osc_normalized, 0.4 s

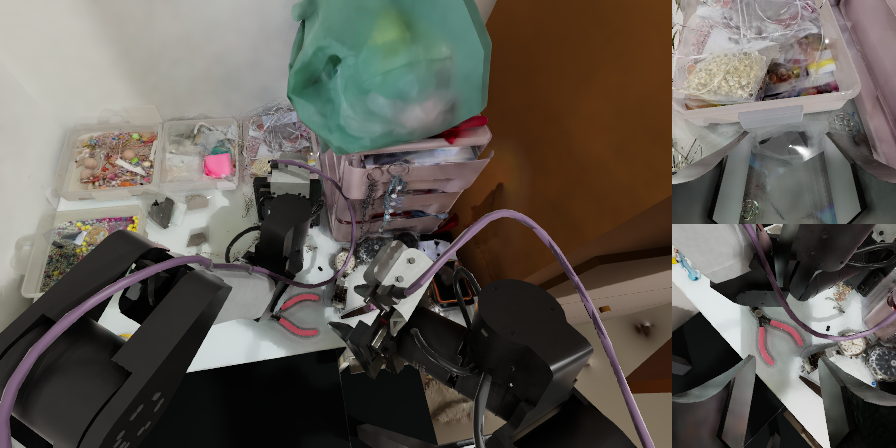R 218 -91 152, 65 67 -37, 72 -70 0, 52. L 485 -40 18, 97 -13 -22, -14 -99 0, 58. Camera 122 -27 564, 46 -14 -88, -16 -98 8

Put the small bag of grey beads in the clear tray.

[0.000, 0.000, 0.000, 0.000, 0.000, 0.000, -0.20, 0.002, 0.001, 0.003, 0.000, 0.000, 0.000, -0.26]
